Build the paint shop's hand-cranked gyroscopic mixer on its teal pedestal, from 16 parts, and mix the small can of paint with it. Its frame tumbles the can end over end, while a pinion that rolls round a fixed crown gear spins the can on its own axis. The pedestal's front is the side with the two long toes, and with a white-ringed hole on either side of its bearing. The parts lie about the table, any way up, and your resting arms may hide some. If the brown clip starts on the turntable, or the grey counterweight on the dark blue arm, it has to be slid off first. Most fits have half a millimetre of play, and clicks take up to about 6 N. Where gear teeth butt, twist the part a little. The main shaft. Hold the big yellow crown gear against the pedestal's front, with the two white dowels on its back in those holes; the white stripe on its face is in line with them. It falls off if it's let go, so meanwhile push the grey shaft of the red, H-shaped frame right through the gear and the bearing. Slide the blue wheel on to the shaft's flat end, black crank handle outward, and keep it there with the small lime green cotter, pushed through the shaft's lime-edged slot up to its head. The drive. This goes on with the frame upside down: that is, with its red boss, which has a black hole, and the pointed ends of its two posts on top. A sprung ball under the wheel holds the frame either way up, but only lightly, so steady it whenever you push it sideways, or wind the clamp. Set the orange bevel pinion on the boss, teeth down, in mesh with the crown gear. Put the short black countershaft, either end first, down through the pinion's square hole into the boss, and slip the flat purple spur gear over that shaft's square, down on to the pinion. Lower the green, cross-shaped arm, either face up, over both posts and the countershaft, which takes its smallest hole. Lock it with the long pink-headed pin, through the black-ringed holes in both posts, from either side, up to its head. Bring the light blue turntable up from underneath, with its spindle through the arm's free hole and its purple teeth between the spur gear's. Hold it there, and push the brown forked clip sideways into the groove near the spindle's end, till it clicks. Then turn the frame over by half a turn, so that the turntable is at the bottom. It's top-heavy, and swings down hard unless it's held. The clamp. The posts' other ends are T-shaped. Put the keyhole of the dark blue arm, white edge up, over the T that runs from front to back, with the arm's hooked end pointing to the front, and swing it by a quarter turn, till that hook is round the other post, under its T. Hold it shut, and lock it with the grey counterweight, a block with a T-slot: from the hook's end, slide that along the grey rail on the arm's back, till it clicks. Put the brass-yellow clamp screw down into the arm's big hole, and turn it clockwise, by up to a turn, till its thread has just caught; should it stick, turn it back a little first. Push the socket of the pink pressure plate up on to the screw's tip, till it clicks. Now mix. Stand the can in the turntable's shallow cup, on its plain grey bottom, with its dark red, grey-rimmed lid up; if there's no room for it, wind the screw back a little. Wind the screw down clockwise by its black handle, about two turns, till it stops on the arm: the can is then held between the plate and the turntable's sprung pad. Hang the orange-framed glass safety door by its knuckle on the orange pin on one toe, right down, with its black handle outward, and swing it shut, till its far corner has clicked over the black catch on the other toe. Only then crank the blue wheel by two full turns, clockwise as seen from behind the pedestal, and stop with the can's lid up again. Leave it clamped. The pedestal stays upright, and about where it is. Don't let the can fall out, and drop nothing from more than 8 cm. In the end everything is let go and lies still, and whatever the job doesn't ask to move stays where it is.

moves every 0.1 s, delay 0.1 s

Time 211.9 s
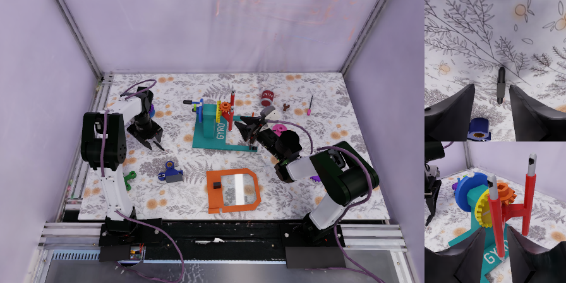C560 R521693387431485571572500570028 L438740387492600506567501574040

L507504505503502500500
L507502504
L507500505
L507500505
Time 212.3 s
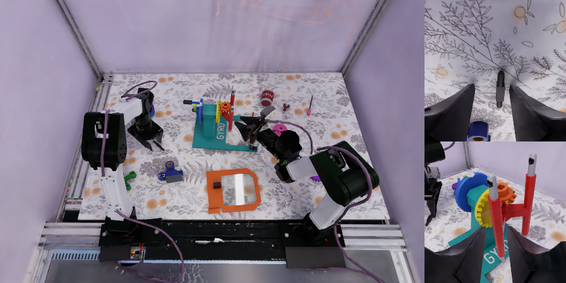C560 R521693387431485571572500570028 L439741387492599507567501574040

L507499504
L506499504
L503499503
L501499502
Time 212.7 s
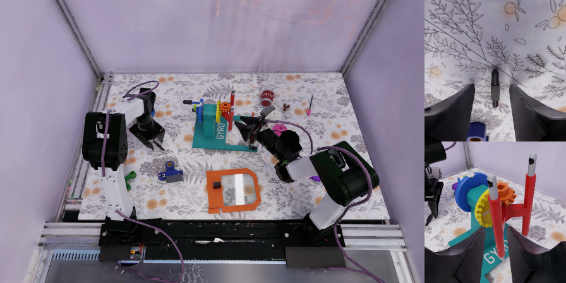C560 R521693387431485571572500570028 L440741388492599508569499573040

hold
hold
hold
L499499500500499500460
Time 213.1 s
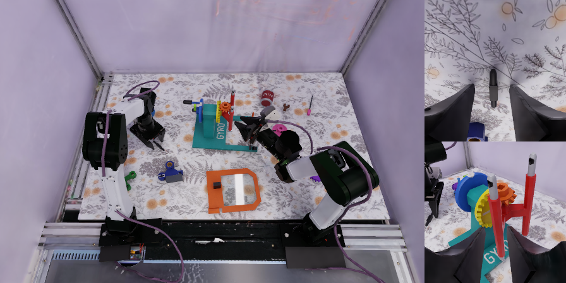C560 R521693387431485571572500570028 L440741389492599509568499573040

L499499500500499500460
L500499500500500500474
L500499500500500500492
L500499500500500500492
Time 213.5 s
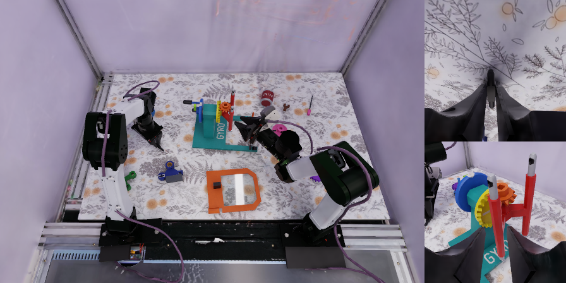C560 R521693387431485571572500570028 L440741389492599509568499573010

L500499500500500500492
L500492500
L500484500
L500475500
L500465503
L500462504
L500463503
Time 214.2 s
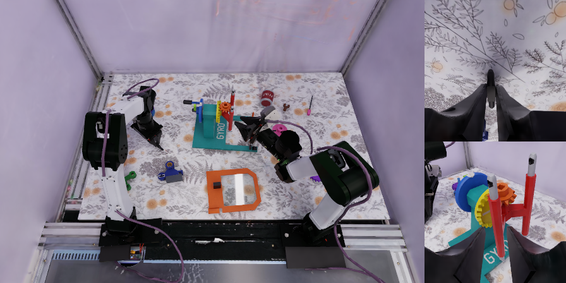C560 R521693387431485571572500570028 L440738389492599507568501573010

L500470501
L500476501
L500481502
L500483503503500500492
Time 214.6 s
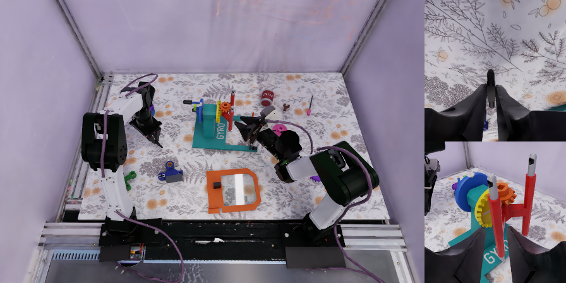C560 R521693387431485571572500570028 L440734388492599506568501573010

L500483504504500499492
L500483505504500499492
L500484505504500499492
L500488504503500500492
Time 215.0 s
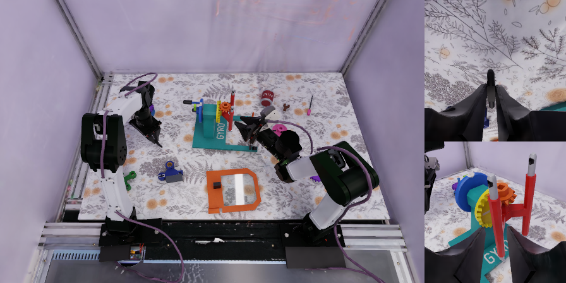C560 R521693387431485571572500570028 L440731389492599508568500573010

L500495502
hold
L500504499
L500504499
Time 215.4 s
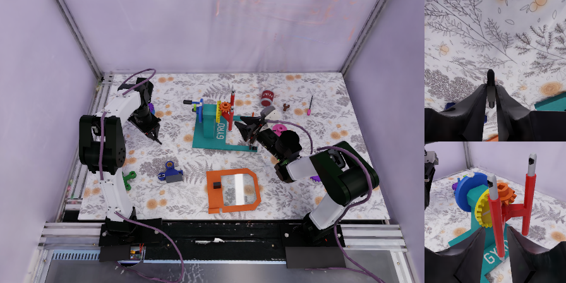C560 R521693387431485571572500570028 L440729389492599510568498573010

L500504499
L500504500
L500504500
L500504500
L500503500
L500503499
L500503499
R496490494504500499500 L506498504502499497492
R492481489507499499500 L512492508505498493492
R490469481512499498522 L519485512507497489492
R489462475515500498522 L526478516510497486492
R489461473515501497516 L530471520512497484492
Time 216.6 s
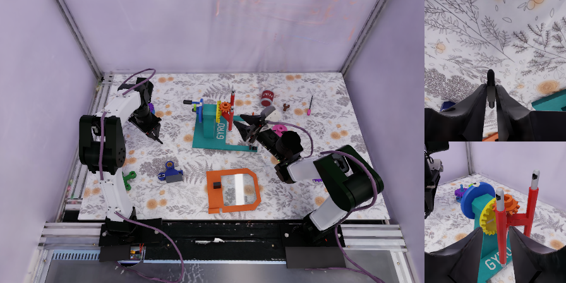C560 R519685382430478568570493571048 L442729390496599510566495575010

R493475482511502497500 L526472519512497486492
R490472486512503496500 L531460522515497483492
R486469488513504496500 L536451525517497479492
R471458494515503497500 L542440527519497475492
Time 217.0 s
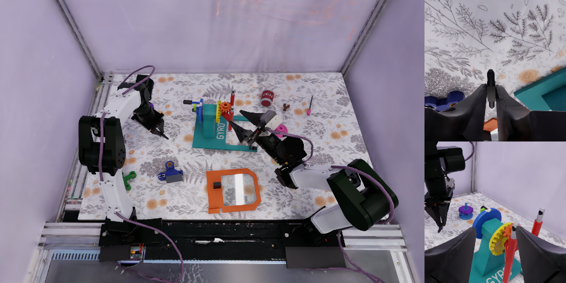C560 R516675376429470564570483569049 L448724394506598517562483577010

R461444502518503499500 L546433528521498472492
R454438511519505501500 L547428523520499471492
R452446513516506500500 L548425520519500470492
R466472511509506498500 L537440515515501477492
